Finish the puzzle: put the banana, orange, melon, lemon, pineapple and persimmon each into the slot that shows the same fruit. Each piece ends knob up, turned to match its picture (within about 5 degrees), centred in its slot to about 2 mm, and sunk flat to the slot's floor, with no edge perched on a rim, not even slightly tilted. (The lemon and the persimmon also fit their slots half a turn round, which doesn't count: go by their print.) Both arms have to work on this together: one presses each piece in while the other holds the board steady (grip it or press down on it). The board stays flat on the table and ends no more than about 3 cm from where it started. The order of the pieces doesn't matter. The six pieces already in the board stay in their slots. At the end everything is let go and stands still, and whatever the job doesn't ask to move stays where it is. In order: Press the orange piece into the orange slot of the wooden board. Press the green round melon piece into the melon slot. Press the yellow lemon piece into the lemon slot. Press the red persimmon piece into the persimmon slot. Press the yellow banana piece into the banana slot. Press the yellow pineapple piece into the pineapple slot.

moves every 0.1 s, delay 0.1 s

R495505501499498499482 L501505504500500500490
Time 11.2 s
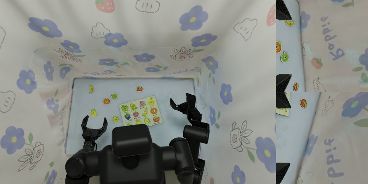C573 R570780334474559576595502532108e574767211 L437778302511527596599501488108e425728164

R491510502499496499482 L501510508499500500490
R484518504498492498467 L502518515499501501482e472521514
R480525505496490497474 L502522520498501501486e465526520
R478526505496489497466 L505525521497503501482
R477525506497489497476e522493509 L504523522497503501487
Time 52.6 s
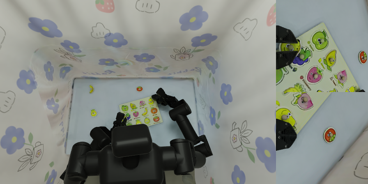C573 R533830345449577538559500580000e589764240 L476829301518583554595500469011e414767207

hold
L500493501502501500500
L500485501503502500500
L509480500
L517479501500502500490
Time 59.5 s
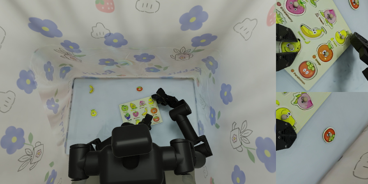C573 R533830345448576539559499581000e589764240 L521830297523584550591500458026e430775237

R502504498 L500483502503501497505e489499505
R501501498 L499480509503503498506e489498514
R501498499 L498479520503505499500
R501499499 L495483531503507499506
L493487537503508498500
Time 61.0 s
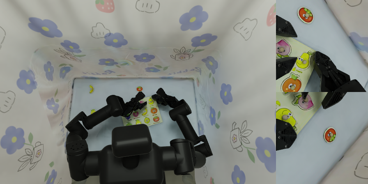C573 R533830345449577538560500580000e589764240 L513821338548577541566499425047e414759273

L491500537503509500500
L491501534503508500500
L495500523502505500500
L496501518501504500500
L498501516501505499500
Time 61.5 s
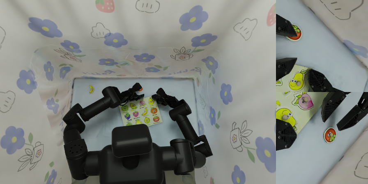C573 R533830345449577538559500580000e589764240 L510822352554576537555500417049e412752282

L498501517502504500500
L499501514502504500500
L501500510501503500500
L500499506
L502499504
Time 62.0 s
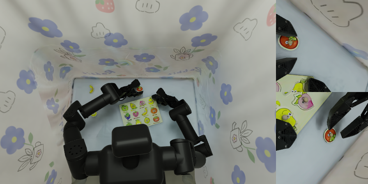C573 R533830345449577538559500580000e589764240 L508824358556575535551502414049e413749285

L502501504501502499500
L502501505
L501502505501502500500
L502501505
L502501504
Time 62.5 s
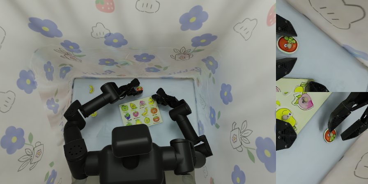C573 R533830345449577538559500580000e589764240 L508825360557575534549502413049e414749286

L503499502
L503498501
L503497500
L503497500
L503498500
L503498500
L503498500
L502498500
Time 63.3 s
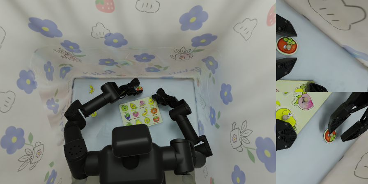C573 R533830345449577538559500580000e589764240 L508825361557575534549502413049e414749286

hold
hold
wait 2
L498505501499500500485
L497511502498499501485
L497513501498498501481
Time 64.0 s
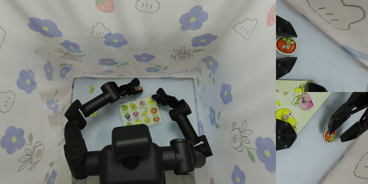C573 R533830345449577538559500580000e589764240 L508827361557575534550502413036e415749286

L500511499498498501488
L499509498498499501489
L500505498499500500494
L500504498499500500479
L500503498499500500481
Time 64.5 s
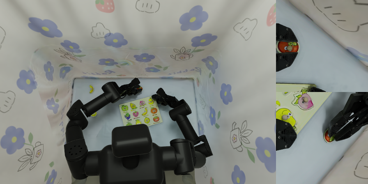C573 R533830345449577538559500580000e589764240 L508830362555576534551501414018e417749286

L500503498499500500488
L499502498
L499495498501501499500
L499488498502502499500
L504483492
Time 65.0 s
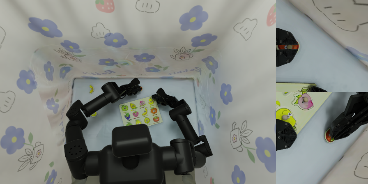C573 R533830345449577538559500580000e589764240 L508828361556575533550501413011e416749286

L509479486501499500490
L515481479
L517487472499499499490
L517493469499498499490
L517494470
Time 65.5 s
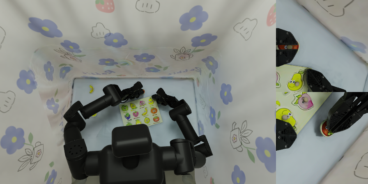C573 R533830345449577538559500580000e589764240 L514820350555575536552503415011e413751283

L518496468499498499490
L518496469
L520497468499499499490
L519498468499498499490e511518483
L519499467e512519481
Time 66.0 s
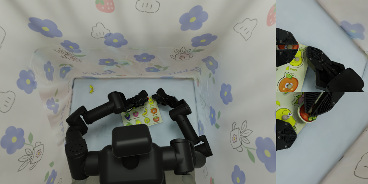C573 R533830345449577538559500580000e589764240 L522819334554576537555502416011e416758277

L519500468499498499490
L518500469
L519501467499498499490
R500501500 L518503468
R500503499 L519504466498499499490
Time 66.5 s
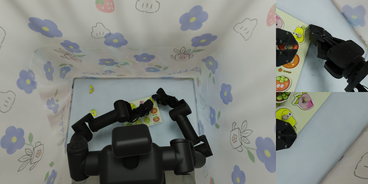C573 R533830345449577538559500580000e589764240 L530820319553576539558502418011e422765268

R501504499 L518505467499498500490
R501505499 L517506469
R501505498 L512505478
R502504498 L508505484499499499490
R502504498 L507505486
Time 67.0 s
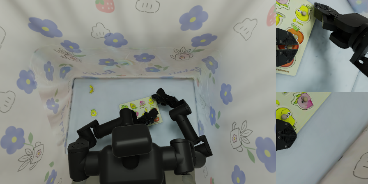C573 R533830345448576539559499581000e589764240 L536822307552576540560501420011e427770261

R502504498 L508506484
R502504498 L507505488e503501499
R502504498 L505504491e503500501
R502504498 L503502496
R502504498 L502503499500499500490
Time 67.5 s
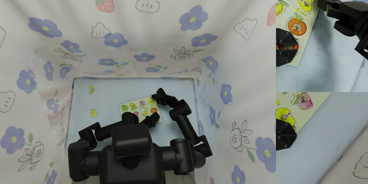C573 R533830345448576539559499581000e589764240 L539824301552576539560500420011e428771258

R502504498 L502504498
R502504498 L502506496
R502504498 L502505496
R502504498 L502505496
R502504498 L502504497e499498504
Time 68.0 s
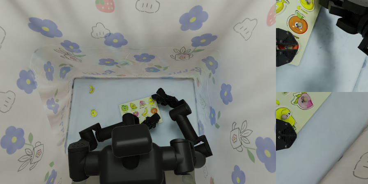C573 R533830345448576539559499581000e589764240 L540826300552576540561501421011e428771258

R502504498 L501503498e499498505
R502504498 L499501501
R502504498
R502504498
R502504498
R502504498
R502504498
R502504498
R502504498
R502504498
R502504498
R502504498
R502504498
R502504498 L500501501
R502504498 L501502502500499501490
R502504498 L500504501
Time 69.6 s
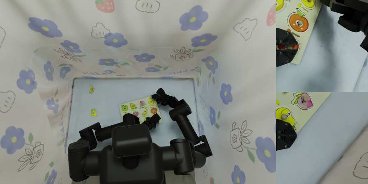C573 R533830345448576539559499581000e589764240 L540828300551576540561501421011e429771259

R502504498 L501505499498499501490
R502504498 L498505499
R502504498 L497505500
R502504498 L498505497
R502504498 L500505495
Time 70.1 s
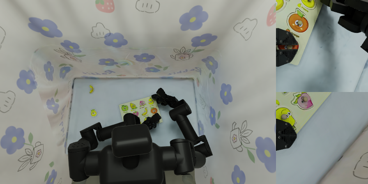C573 R533830345448576539559499581000e589764240 L540828300550577540562500421011e430771259

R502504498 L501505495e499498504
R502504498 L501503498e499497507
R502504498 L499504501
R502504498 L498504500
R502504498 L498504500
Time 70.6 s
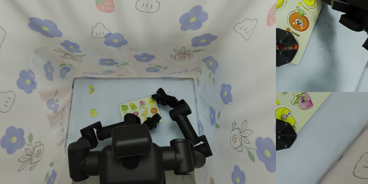C573 R533830345448576539559499581000e589764240 L541829300550577540562500421011e429770261

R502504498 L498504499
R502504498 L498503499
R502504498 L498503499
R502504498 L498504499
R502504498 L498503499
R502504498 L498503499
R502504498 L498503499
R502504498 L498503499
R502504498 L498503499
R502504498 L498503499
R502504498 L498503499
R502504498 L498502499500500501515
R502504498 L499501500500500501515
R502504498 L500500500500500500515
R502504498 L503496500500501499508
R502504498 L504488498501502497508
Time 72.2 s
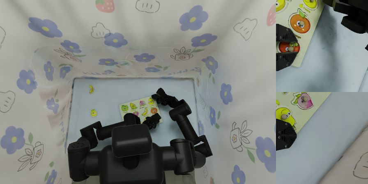C573 R533830345448576539559499581000e589764240 L539830301549577540562501422025e429770260

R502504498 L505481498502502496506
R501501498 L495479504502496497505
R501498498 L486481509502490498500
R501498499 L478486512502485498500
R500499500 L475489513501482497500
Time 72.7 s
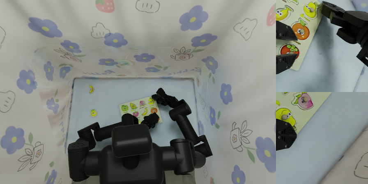C573 R533830345449577538560500580000e589764240 L533823304546575548570503429032e425771257

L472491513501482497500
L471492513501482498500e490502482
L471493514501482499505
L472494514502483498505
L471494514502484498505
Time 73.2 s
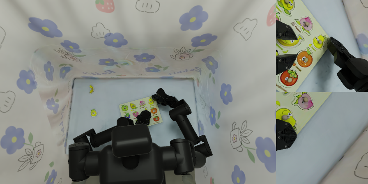C573 R533830345449577538560500580000e589764240 L516821312527573563591503458036e420772247

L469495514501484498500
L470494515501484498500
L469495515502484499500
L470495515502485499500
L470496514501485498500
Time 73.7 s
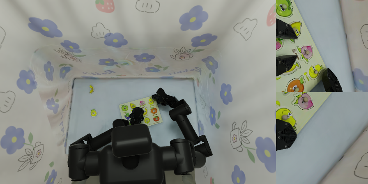C573 R533830345449577538560500580000e589764240 L501821318511571569598503481037e418773240

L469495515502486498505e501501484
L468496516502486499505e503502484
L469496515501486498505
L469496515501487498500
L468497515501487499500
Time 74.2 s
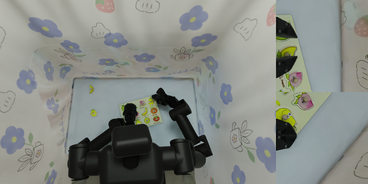C573 R533830345449577538559500580000e589764240 L485820326495570571600502505042e417773235

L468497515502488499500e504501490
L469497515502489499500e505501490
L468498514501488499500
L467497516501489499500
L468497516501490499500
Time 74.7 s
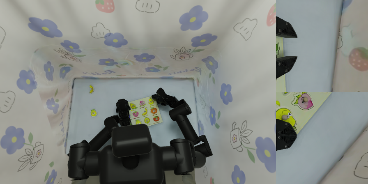C573 R533830345449577538559500580000e589764240 L469820333482569570597501524043e418773232

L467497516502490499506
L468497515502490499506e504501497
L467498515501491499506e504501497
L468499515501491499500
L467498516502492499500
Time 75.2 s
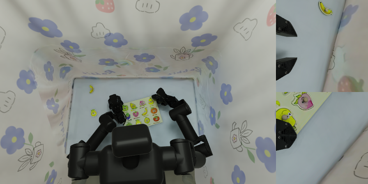C573 R533830345449577538559500580000e589764240 L452821341471568567592501539049e417773232

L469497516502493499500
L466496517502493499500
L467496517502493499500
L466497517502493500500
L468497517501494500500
